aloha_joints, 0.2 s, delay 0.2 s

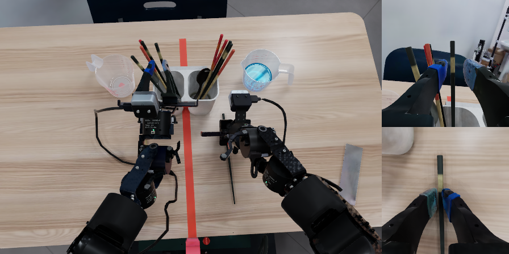R joints 27 20 -48 55 55 -18 -35, 349 -100 13, 42 16 -90, 3 -99 -16, 5. L joints -24 1 36 40 -33 12 -49, 439 55 204, 97 -7 25, -11 -98 17, 20. Camera 140 7 754, 28 -2 -96, -5 -100 1
[-0.415, 0.024, 0.629, 0.700, -0.575, 0.210, -0.853, 0.22, 0.477, 0.352, -0.830, 0.966, 0.954, -0.319, -0.607, 0.06]

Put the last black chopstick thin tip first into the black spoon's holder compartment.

[-0.389, -0.021, 0.721, 0.778, -0.664, 0.258, -0.851, 0.25, 0.390, 0.472, -0.788, 1.255, 0.954, -0.431, -0.608, 0.00]
